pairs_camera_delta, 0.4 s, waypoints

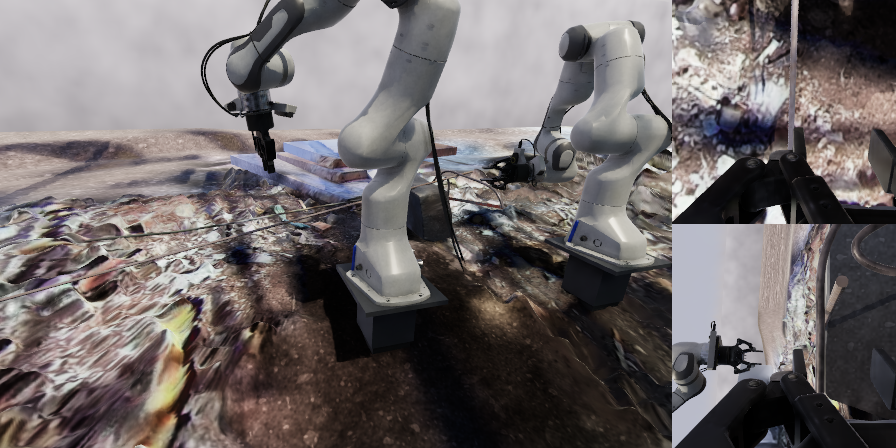R 590 -199 1407, -100 2 2, 3 90 42, 46. L -199 -167 1054, 12 91 39, 42 31 -85, 44. Camera 533, 0 -94 -34

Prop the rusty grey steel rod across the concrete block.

R: position x=+30 y=-18 z=-4 rotation rx=-1.2 ry=-1.5 rz=+0.4 grip=-1 | L: grip=-1
